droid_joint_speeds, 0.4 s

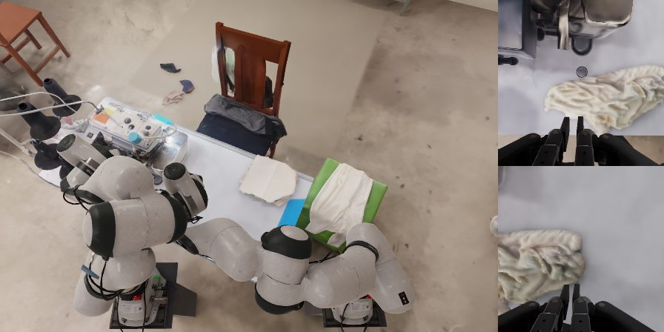R joints -71 -54 127 -94 57 125 48, 272 250 93, -2 12 -99, -23 -97 -11, 10. L joints 82 -39 -68 -156 -53 120 77, 346 481 157, -1 -16 -99, -35 -92 15, 14. Camera -145 -40 1288, 46 1 -89, -1 -100 -2

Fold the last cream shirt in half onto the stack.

[-0.01, -0.07, 0.04, 0.00, 0.04, 0.08, 0.06, 0.74, 0.62, 0.43, -0.60, 0.02, -0.06, 0.54, 0.25, 0.61]
